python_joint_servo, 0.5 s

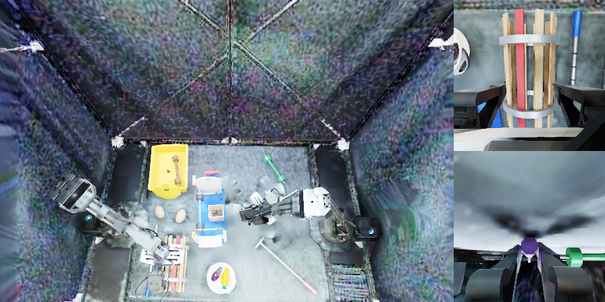R joints -4 29 18 -26 90 158, 110 -216 18, 41 -69 -60, 86 51 0, 16. L joints -29 -15 30 -7 68 63, -157 224 150, -16 -2 -99, 1 100 -2, 61. Camera -225 -6 1236, 45 2 -89, 2 -100 -1
right.servo_j([-0.064, 0.514, 0.322, -0.461, 1.565, 2.766])
right.gripper.move(0.016)
left.servo_j([-0.514, -0.254, 0.530, -0.129, 1.188, 1.102])
left.gripper.move(0.061)

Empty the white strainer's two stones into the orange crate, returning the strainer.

right.servo_j([-0.068, 0.539, 0.322, -0.461, 1.541, 2.777])
right.gripper.move(0.000)
left.gripper.move(0.062)
